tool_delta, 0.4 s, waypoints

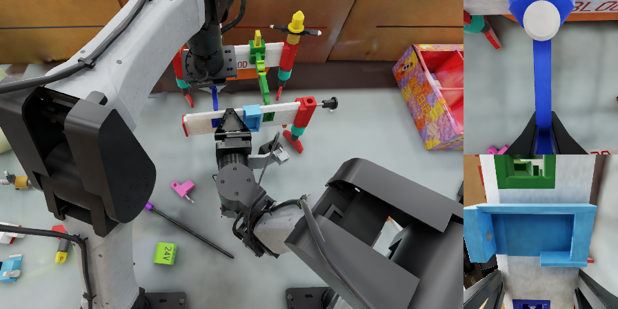R -2 414 273, -6 3 100, 0 100 -3, 62. L -40 400 361, 4 98 21, 99 -6 9, 10. Camera 553, 0 90 43, 100 0 0

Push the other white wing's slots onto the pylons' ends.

R501494501503502502460 L502500500500502499490
